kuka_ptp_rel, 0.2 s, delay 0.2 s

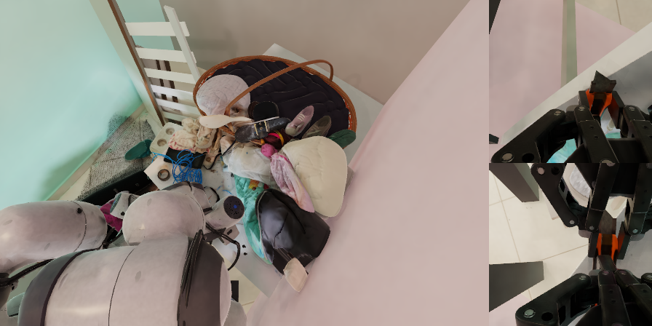R joints -5 -1 6 -171 67 154 30, 264 -207 32, -2 41 -91, 100 -7 -5, 0. L joints -64 24 12 -139 -112 146 150, 271 -183 16, -10 -64 -77, 99 -15 0, 26. Camera 96 -374 975, 44 0 -90, -1 -100 0

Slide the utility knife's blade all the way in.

R: PTP_REL {A1 -0.83, A2 -1.28, A3 -0.96, A4 -0.48, A5 -2.89, A6 -0.68, A7 1.13}
R: GRIP(0.0)
L: GRIP(0.3)
